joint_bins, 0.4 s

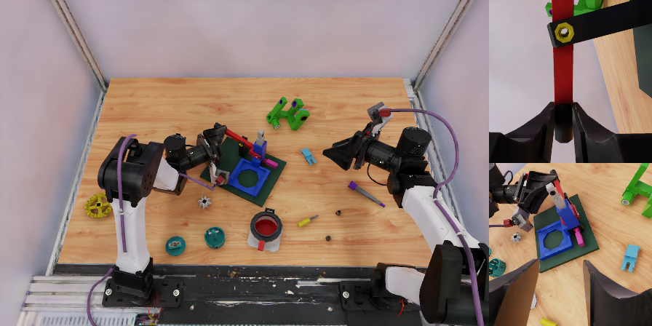R joints -4 68 38 13 -55 9, 322 -185 214, 60 78 -17, 68 -61 -40, 47. L joints -12 122 44 67 45 111, 457 110 96, 54 -83 -13, 12 23 -97, 18. Camera -172 22 954, 52 2 -86, 1 -100 -2

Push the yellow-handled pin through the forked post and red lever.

128 128 128 128 128 128 138 129 127 128 127 128 129 7
